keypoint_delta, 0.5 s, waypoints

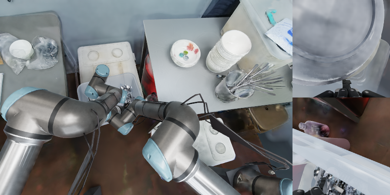R -23 1059 285, 35 88 31, -71 47 -52, 75. L -240 1059 408, -28 96 -7, -80 -27 -54, 0. Camera 701, 11 93 34, 99 -11 0

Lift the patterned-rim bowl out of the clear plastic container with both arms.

R499501500499500497506497503 L500505496503501504495498499
